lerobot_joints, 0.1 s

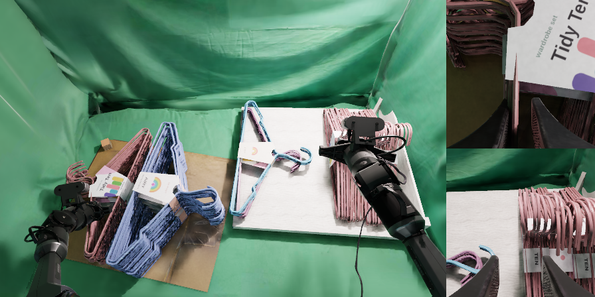R joints 15 83 -73 -30 38 35, 415 -253 281, 78 -10 -62, -12 -99 1, 33. L joints 32 81 -47 -25 26 43, 311 460 121, 60 13 -79, 20 -98 -1, 16. Camera 2 3 910, 54 8 -84, 3 -100 -8
{"right_j1.pos": 15.2, "right_j2.pos": 82.9, "right_j3.pos": -72.6, "right_j4.pos": -29.7, "right_j5.pos": 37.5, "right_j6.pos": 35.0, "right_grip.pos": 33, "left_j1.pos": 32.5, "left_j2.pos": 80.9, "left_j3.pos": -47.0, "left_j4.pos": -24.8, "left_j5.pos": 25.6, "left_j6.pos": 43.0, "left_grip.pos": 16}

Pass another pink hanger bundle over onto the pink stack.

{"right_j1.pos": 8.6, "right_j2.pos": 83.7, "right_j3.pos": -71.8, "right_j4.pos": -20.3, "right_j5.pos": 31.0, "right_j6.pos": 22.8, "right_grip.pos": 33, "left_j1.pos": 32.7, "left_j2.pos": 81.5, "left_j3.pos": -47.0, "left_j4.pos": -25.2, "left_j5.pos": 24.8, "left_j6.pos": 42.6, "left_grip.pos": 0}
